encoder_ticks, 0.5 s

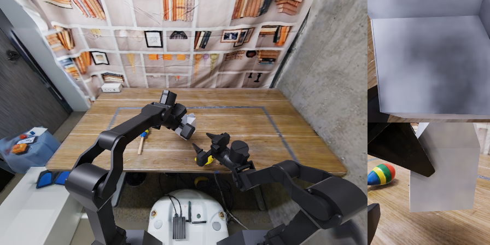R joints 20 102 28 67 -21 -2, 382 -47 131, 75 65 -11, 65 -76 -1, 86. L joints -20 110 88 -32 14 17, 457 41 141, 46 -42 -78, -66 -75 1, 70. Camera -3 30 641, 70 1 -72, 0 -100 -1
2271,3206,2369,2809,1806,2027,86,1823,3302,3055,1685,2205,2239,70

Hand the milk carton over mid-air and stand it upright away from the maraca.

2271,3206,2369,2809,1806,2027,86,1822,3255,3000,1694,2253,2291,54
